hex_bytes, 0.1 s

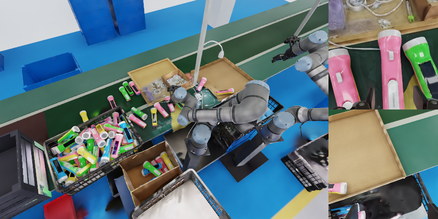R 841 771 1008, -8 88 47, 98 -2 19, 87. L 62 1071 856, -15 88 45, 95 -1 32, 52. Camera 1186, 0 81 59, 100 0 0

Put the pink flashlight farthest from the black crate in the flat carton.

80080080080080080000F810801845800800800664
